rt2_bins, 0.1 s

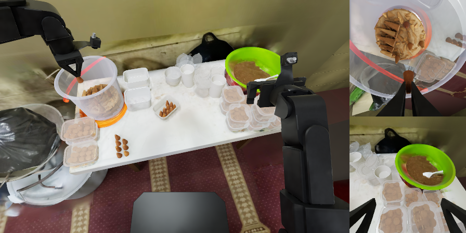R 548 -258 249, 85 -6 -52, 1 -99 12, 99. L 612 362 239, -8 11 -99, -82 -57 0, 8. Base. Camera 218 25 623, 50 0 -87, 0 -100 0

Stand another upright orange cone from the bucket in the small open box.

0 128 128 128 128 128 128 2 127 121 129 128 127 131 247 128 128 128
